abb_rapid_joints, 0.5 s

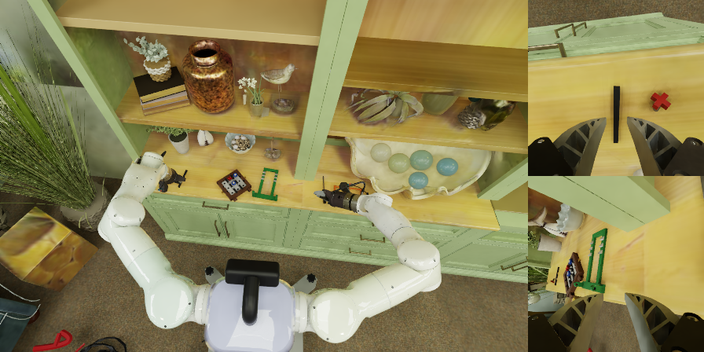R joints 11 -26 -49 -77 136 32 30, 528 -239 109, 46 71 -54, 3 -62 -79, 20. L joints -10 -43 51 -54 74 -40 16, 584 435 55, 34 -5 -94, 16 99 0, 20. Camera -100 -33 1222, 54 3 -84, 7 -100 1
T_ROB_R: MoveAbsJ [10.9,-25.8,-49.1,-76.8,135.5,32.2,29.9], vmax, fine, tool0;
T_ROB_R: g_MoveTo 19.6;
T_ROB_L: MoveAbsJ [-10.3,-43.3,50.9,-53.8,73.6,-40.5,16.5], vmax, fine, tool0;
T_ROB_L: g_MoveTo 19.7;

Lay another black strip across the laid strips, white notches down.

T_ROB_R: g_MoveTo 20.1;
T_ROB_L: MoveAbsJ [-3.7,-46.4,50.6,-48.2,72.3,-36.9,17.9], vmax, fine, tool0;
T_ROB_L: g_MoveTo 20.5;
